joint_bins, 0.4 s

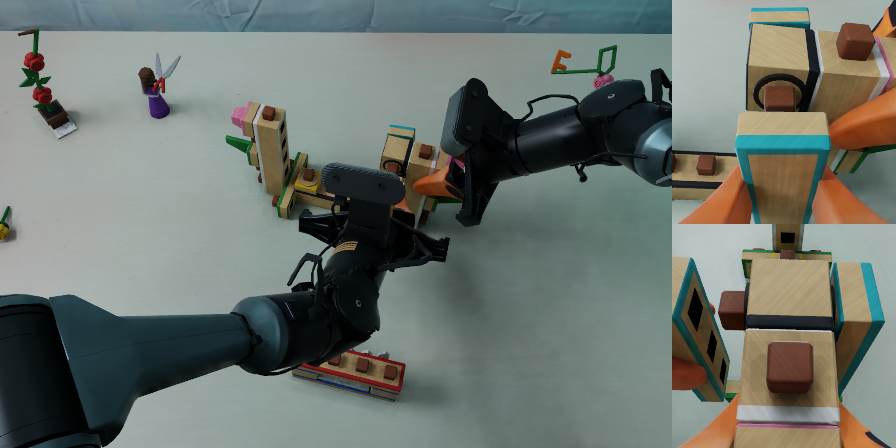R joints 0 107 -65 58 54 -107, 378 -138 123, 21 67 -71, 96 -29 0, 31. L joints -65 113 -66 -83 -35 48, 335 -83 121, 81 -31 -49, -30 -95 11, 31. Camera -11 -3 706, 48 -3 -88, -2 -100 2

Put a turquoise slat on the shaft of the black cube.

128 128 128 128 128 128 0 132 130 125 128 132 129 0
